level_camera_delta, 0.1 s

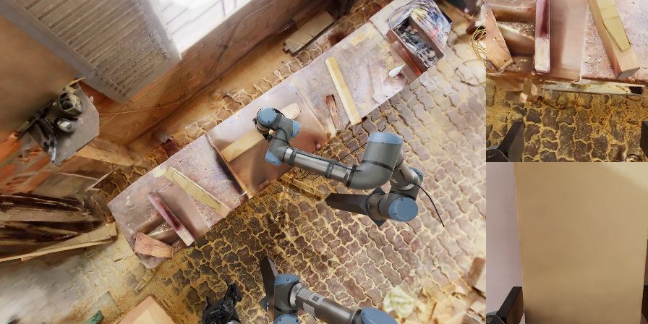R 106 1320 323, 0 100 0, 57 0 -82, 88. L -94 945 -370, -32 87 37, 76 0 65, 87. Camera 1370, 0 99 12, 100 0 0

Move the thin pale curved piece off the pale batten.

R502501499500500500499
